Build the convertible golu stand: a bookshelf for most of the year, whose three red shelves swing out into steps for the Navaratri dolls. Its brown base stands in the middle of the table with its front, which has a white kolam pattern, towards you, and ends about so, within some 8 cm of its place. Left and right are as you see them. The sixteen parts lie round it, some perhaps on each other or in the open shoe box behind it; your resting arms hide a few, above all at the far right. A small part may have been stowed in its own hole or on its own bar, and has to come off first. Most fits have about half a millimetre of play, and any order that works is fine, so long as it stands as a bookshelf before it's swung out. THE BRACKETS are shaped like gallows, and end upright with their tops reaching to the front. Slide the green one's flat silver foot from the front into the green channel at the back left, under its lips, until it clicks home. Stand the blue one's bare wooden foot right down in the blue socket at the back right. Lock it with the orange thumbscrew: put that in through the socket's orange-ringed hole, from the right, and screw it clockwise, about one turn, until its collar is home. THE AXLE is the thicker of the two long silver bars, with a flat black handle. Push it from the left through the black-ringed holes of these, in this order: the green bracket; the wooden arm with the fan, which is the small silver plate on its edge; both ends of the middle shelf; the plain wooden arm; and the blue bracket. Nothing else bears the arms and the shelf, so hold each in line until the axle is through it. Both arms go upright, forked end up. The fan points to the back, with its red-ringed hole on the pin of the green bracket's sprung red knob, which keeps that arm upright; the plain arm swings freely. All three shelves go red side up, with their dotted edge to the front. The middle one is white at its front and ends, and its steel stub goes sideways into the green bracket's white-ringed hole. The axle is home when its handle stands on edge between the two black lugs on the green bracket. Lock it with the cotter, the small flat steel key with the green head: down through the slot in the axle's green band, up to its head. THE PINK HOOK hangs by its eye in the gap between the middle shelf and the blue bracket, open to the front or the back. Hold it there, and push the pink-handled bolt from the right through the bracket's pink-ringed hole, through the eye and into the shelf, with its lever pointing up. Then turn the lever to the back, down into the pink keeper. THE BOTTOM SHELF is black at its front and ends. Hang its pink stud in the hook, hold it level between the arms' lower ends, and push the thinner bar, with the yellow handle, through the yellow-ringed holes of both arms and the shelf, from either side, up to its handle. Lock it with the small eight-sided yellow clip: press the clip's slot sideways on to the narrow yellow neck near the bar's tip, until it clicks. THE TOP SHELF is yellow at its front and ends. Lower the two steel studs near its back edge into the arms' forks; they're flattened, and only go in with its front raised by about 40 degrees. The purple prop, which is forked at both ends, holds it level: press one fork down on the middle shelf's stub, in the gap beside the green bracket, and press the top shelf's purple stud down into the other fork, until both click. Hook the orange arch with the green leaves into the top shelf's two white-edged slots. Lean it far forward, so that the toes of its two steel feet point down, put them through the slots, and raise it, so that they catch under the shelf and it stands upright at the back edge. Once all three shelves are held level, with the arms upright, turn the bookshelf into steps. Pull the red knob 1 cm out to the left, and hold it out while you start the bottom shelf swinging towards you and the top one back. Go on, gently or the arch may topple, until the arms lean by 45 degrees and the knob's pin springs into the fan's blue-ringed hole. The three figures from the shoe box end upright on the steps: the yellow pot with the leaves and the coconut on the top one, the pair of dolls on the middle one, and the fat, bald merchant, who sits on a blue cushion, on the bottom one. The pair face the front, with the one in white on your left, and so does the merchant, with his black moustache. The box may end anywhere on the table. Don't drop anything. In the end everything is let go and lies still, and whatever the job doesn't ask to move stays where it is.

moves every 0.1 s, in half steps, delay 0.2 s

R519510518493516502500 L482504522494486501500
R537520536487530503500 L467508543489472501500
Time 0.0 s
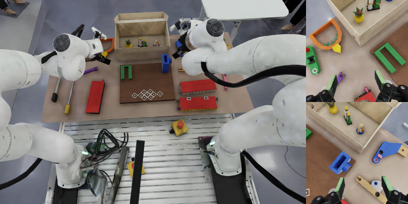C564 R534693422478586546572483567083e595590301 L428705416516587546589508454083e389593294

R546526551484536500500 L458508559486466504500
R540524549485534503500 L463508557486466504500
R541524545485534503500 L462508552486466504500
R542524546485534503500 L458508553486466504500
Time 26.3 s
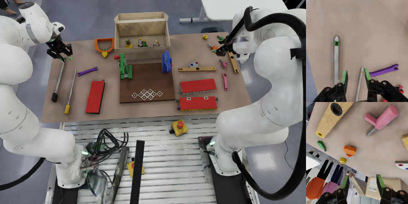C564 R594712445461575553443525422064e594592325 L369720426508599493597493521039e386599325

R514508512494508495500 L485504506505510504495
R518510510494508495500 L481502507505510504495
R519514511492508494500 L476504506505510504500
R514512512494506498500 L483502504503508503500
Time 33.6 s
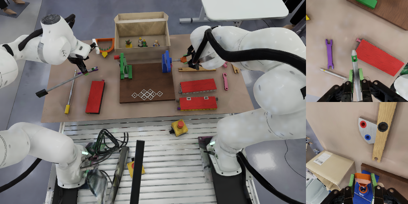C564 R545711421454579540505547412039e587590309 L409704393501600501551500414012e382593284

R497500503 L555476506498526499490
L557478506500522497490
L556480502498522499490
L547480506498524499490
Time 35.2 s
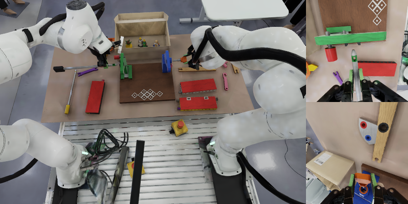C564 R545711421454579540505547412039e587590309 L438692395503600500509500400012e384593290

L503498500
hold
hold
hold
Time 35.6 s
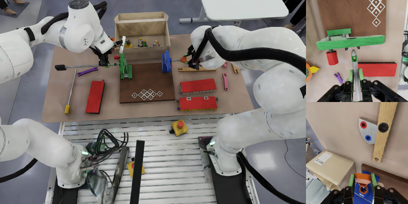C564 R545711421454579540505547412039e587590309 L439692395503600501507501400012e385593291

hold
L507498501
L514498502
L513498500
L513500500497500500490
L513498500
L513498500
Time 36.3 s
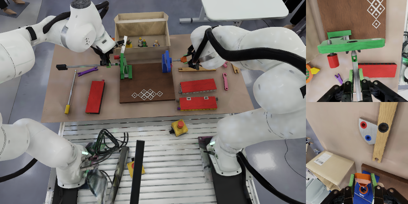C564 R545711421454579540505547412039e587590309 L441692395503600500506500400012e385593292

L513500500
L511500499
L513500500
L514500502
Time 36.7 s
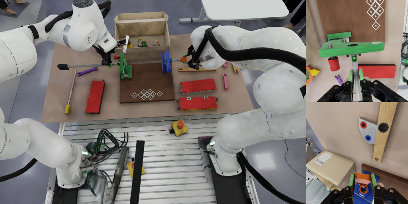C564 R545711421454579540505547412039e587590309 L443691396502600499506499400012e386593293

L516500500
L513498500
L513498500
L514498502
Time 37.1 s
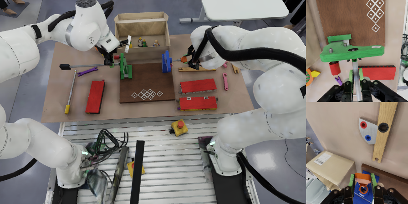C564 R545711421454579540505547412039e587590309 L445691396502600499506499400012e387593294

L514500502
L514500502
L513500500
L513498500
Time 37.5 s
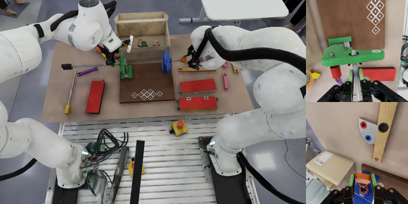C564 R545711421454579540505547412039e587590309 L448691396502600499506499400012e388593295

L508498499
L503500500
hold
hold
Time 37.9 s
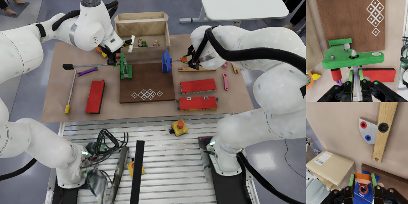C564 R545711421454579540505547412039e587590309 L449691396502600499506499400012e388593296

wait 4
L500500500500500500514
L500500500500500500514
L500500500500500500514
L500500500500500500506
hold
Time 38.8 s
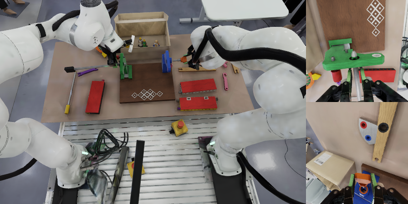C564 R545711421454579540505547412039e587590309 L449691396503600499506499400023e388593296

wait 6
L497470500
L494440501
L467438496499500492500
L440462494500500484500
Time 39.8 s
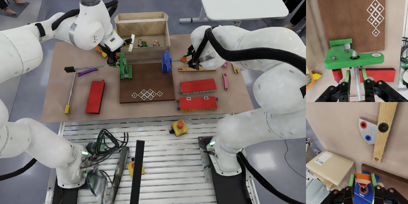C564 R545711421454579540505547412039e587590309 L449688396503600500506500400026e388593295

L431488495501502480500
L437490494501502480500
L440490494501502480500
L429494495502500478500
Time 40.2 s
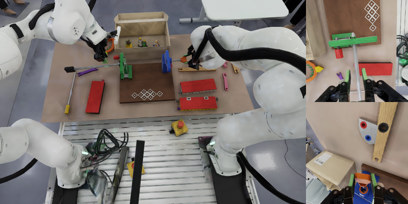C564 R545711421454579540505547412039e587590309 L438680396513599500506499400026e381593287

L455496494502500486500
L458496494502502486505
L450496497501502483505
L423492496501500477500
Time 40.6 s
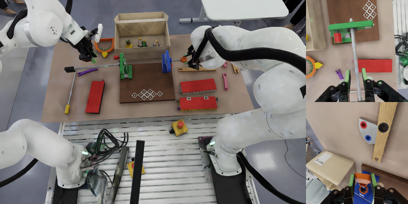C564 R545711421454579540505547412039e587590309 L427679395526597501506500400027e375595279

L451494490500500484500
L460494495500502487500
L452496499501502483500
L423494496501500477500
